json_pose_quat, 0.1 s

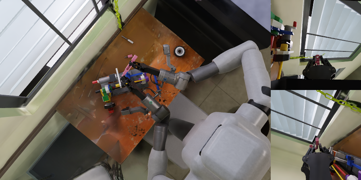R 495 -66 271, 93 35 10, 22 -33 -92, 17. L 483 10 272, 97 -6 25, -22 31 92, 23. Camera 368 78 1330, 3 -6 -100, -78 -62 1
{"right": {"position": [0.495, -0.066, 0.271], "rotation": [0.515, -0.616, 0.266, -0.534], "gripper": 0.017}, "left": {"position": [0.483, 0.010, 0.272], "rotation": [0.651, 0.376, 0.482, 0.449], "gripper": 0.023}}

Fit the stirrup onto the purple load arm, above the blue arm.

{"right": {"position": [0.496, -0.066, 0.272], "rotation": [0.514, -0.615, 0.268, -0.534], "gripper": 0.013}, "left": {"rotation": [0.651, 0.377, 0.482, 0.450], "gripper": 0.000}}
